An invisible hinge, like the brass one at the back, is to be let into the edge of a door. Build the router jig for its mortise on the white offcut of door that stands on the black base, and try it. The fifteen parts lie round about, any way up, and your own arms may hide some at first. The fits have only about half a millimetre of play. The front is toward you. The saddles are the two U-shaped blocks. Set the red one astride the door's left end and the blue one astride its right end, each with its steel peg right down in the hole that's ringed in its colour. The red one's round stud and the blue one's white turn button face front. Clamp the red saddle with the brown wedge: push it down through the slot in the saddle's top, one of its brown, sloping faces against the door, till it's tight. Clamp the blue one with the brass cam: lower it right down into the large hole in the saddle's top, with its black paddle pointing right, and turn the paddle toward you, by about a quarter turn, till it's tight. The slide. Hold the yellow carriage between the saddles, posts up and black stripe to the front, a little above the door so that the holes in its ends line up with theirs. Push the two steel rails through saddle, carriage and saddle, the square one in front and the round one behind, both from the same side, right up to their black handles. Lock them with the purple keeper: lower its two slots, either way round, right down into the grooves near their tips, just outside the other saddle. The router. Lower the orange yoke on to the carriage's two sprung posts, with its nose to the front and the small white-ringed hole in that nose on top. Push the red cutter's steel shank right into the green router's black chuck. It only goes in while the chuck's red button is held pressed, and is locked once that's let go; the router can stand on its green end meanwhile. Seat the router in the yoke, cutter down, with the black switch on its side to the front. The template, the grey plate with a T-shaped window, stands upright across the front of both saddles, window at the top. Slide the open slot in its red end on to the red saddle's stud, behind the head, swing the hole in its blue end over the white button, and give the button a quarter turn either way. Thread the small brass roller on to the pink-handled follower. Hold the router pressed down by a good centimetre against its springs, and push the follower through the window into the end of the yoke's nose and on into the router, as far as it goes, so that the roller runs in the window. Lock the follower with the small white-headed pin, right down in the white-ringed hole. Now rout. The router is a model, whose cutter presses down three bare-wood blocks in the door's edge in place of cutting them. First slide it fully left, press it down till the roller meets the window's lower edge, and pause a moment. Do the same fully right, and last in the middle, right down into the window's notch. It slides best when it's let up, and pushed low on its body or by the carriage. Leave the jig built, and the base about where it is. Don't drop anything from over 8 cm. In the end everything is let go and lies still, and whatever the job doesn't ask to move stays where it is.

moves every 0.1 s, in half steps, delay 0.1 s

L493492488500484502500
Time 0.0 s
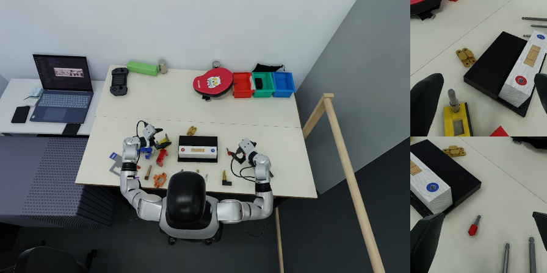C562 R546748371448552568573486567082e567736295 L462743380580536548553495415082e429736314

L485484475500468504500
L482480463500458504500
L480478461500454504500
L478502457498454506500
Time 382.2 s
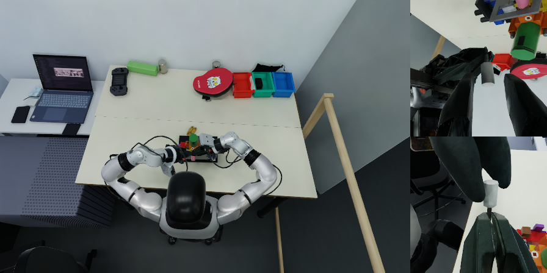C562 R491718346411543484484505599003e564701318 L491713345562566542426532559026e423700318

L500498498500502500474
L500498498500502500474
L500498498500502500488
L500500500500500500491
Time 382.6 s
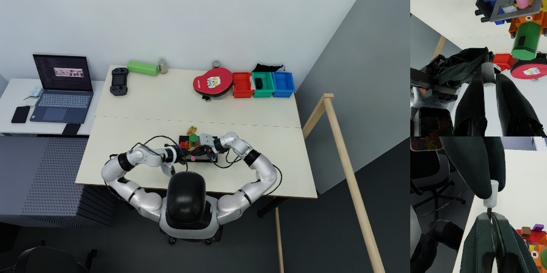C562 R491718346411543484484505599003e564701318 L491713345562566542426532559010e423700318

L500500500500500500491
L500500500500500500491
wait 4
R500500500500500500514
R500500500500500500509
R500500500500500500505
hold
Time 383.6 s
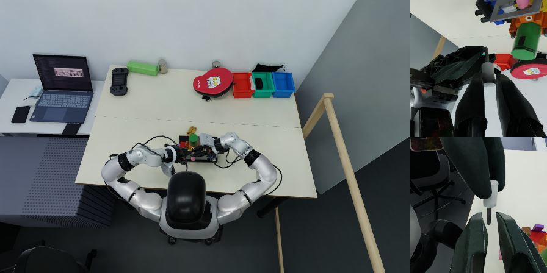C562 R491718346411543484484505599012e564701318 L491713345562566542426532559010e423700318

hold
hold
R516492501500500500540 L503512516496494506491
R532484505500500500540 L507526530492488510491
R553482512504508504540 L510540548491480520491
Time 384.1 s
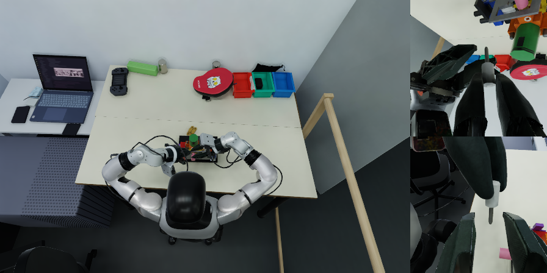C562 R493718346411543484484505599035e565701317 L491714345560568542425531558010e425700320

R563484517508516506537 L509548560489474527491
R561514525510524508525 L507550562491472530491
R549540528512526509510 L503550560493470532491
R527536521510518508500 L498534542497478522491
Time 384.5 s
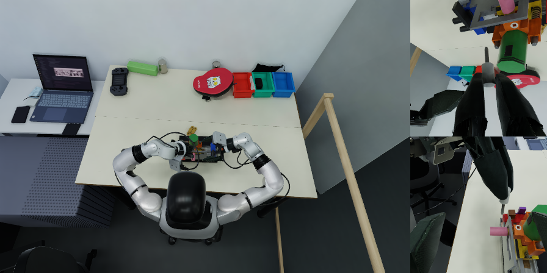C562 R504718350409540496496502600081e570701310 L494722354544579544414522547010e432699327

R519542519512516505500 L495530532499482520491e525482511
R519556523510518506500 L493532528501482520491e522478507
R523566525508522506500 L499536526501484522491
R521560525510520506500 L497540520499486518491
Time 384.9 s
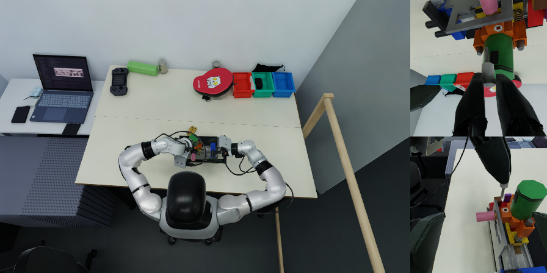C562 R508726354407536509509497600081e572705306 L494728360528584547408510537010e438697330

R517554523510518506500 L495534518501488516491
R515548521508516504500 L495526514503490512491
R513540517508512504500 L496522510502492510491e510484500
R510528510506508502500 L496514508502494506491e506478496
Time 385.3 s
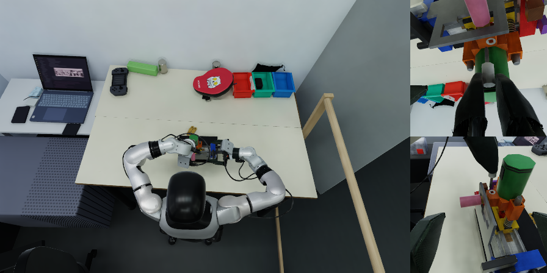C562 R511735358408532521520493598081e573709305 L494734362517587547405501531010e442698332

R508524508504506502500 L498506504
R508522506502506500500 L498504500
R508522506502506500500
R508522504502506500500 L502494500
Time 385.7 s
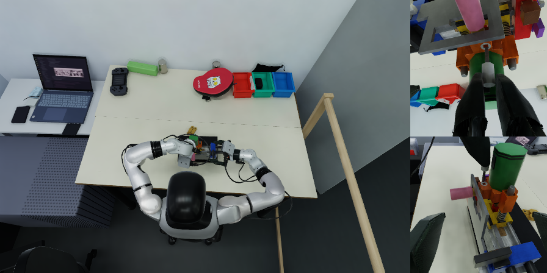C562 R513738360408530526525491596081e573711305 L493736363513587548404499528010e443695332

R506520504502506502500e500520494 L502494500e500482494
R506520504 L502496500e500480494
R506516506502504500500
R504508504 L500506498
